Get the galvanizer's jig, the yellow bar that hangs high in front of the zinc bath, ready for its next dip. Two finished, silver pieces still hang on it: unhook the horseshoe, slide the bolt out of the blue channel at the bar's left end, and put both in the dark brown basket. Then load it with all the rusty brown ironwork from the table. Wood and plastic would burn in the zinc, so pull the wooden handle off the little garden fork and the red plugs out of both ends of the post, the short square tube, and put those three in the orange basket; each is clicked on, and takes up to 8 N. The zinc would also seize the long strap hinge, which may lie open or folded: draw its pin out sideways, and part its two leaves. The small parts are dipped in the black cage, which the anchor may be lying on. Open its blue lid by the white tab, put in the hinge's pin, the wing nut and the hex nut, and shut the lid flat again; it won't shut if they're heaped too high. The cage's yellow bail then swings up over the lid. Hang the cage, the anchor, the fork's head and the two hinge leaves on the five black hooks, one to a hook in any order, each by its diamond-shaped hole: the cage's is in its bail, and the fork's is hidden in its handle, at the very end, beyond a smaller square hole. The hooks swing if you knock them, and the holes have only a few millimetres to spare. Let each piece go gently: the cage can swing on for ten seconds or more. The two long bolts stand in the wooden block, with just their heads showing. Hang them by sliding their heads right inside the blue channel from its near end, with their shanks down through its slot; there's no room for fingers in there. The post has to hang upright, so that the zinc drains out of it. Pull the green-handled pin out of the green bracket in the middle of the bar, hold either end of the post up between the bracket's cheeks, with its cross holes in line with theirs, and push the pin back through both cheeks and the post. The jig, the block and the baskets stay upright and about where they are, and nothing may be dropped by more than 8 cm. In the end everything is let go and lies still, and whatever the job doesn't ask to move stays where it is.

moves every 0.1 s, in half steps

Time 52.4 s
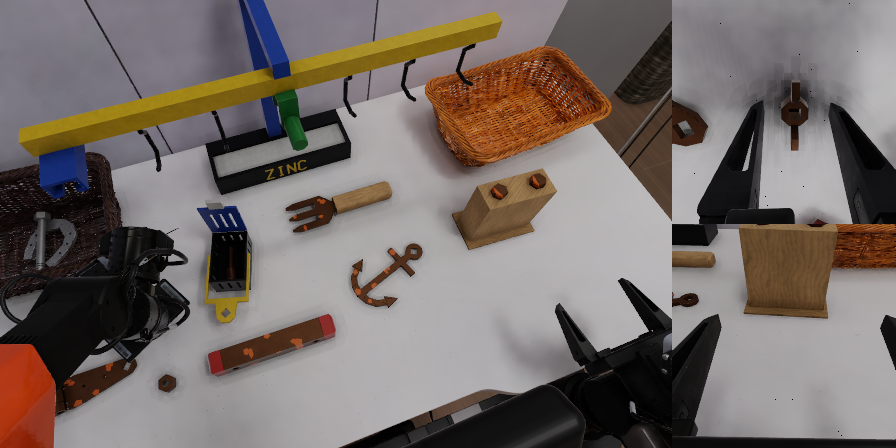C563 R587637292466507594594499535097 L433664288480596518564499577033

L501502498500502500460
L501502498500500500474
L500500500500500500486
L500500500500500500486
L500500500500500500486
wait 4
L501474498
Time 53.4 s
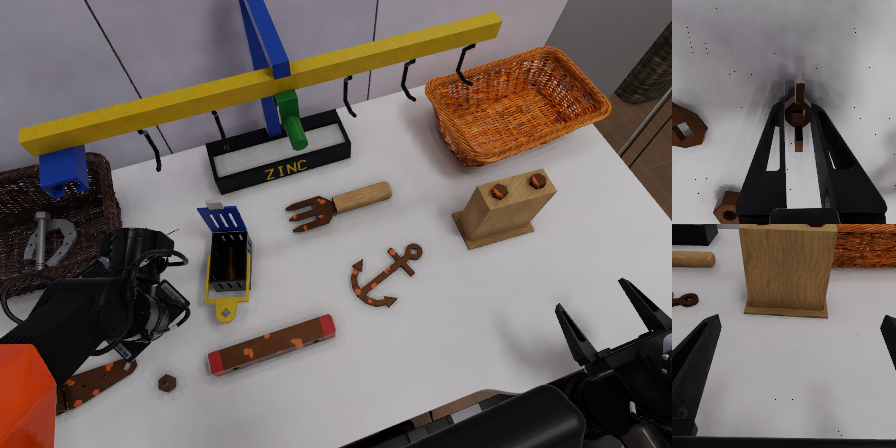C563 R587637292466507594594499535097 L433664288480596517564500577015

L500448500
L509436510504500500490
L518434520512500502490
L534446528517500507490
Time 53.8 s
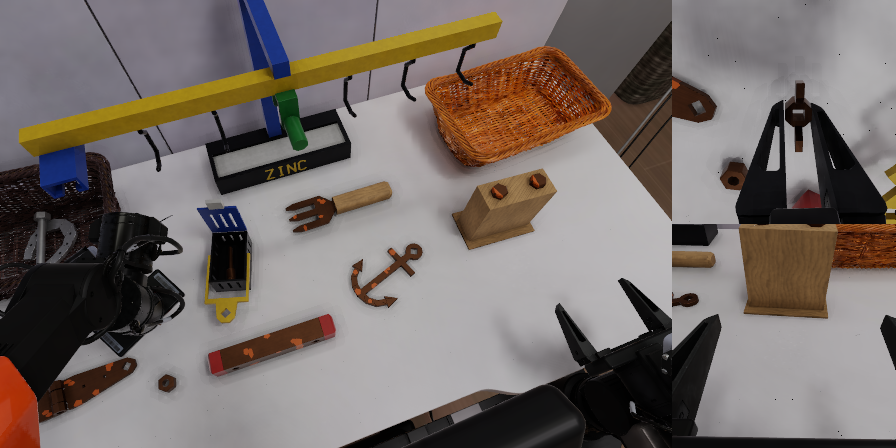C563 R587637292466507594594499535097 L435655289479596519563498577015

L552456537520504510490
L571462554524506511490
L585462563528506511490
L589470569523504507490
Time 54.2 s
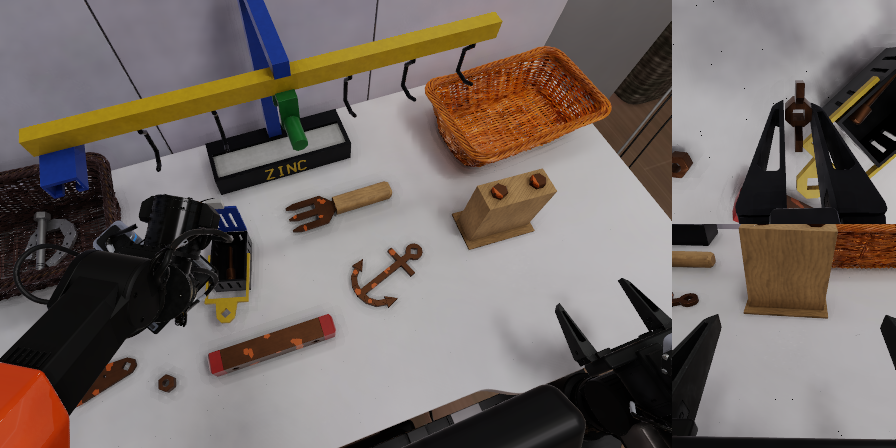C563 R587637292466507594594499535097 L447646299473590535564490576015

L588482571516504504490
L569494561507502503490
L555504547503502503490
L528526528499502502490
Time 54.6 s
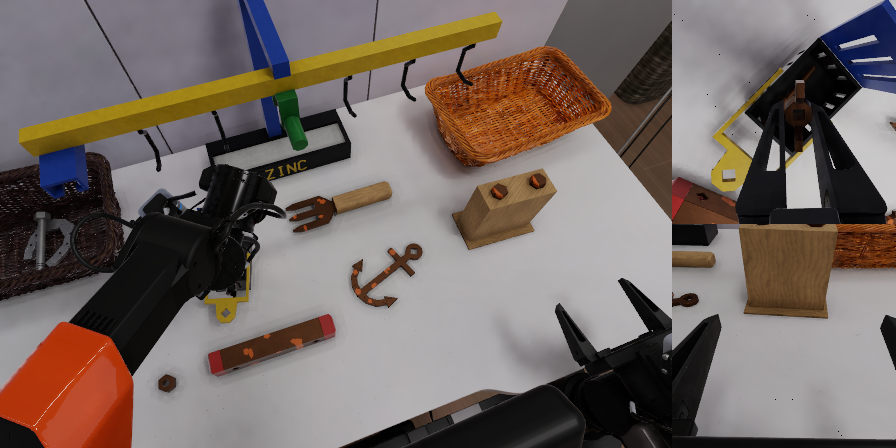C563 R587637292466507594594499535097 L458643310472587542564485575015

L513542516496504500490
L502532505
L502516501
L499504502
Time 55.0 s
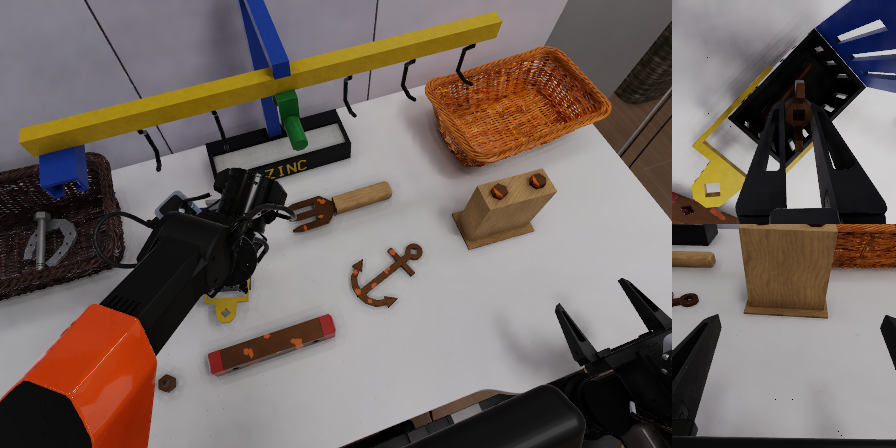C563 R587637292466507594594499535097 L459649311472587540565487575015

hold
hold
L500514504
L500526506
L499532504502500501490
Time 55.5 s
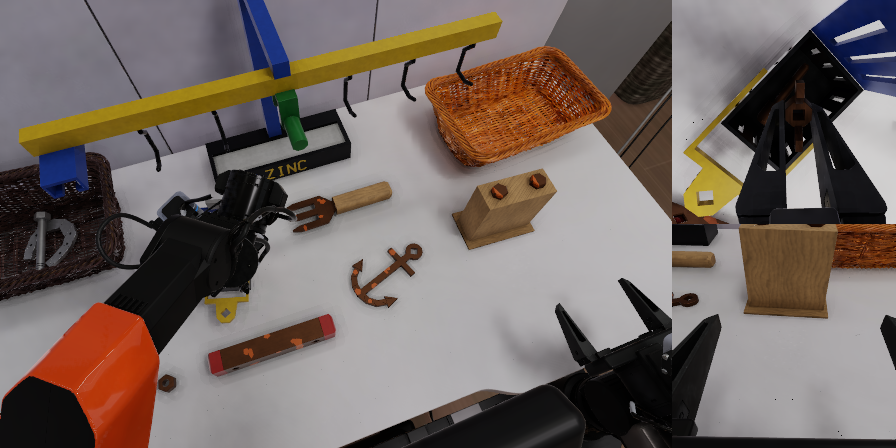C563 R587637292466507594594499535097 L459650312473587541565486574015

L497524501
L498520499
L497516501
L497516501
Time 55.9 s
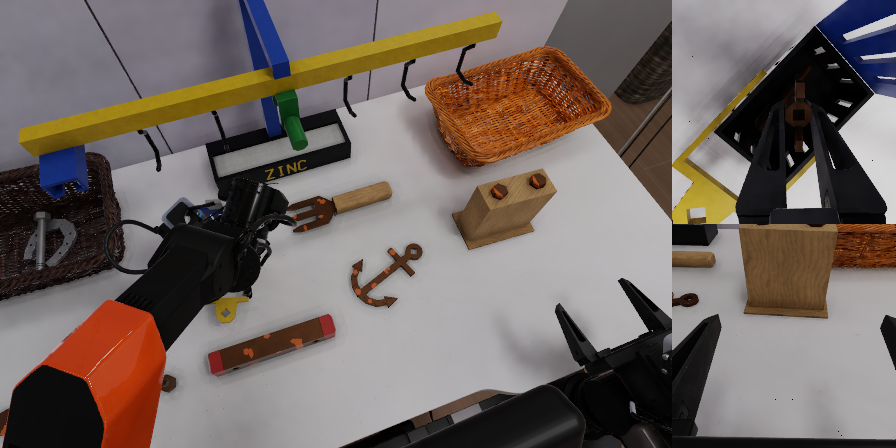C563 R587637292466507594594499535097 L459654312473587542565485574015

L497516501
L497518501
L496518500
L496512499497500501514
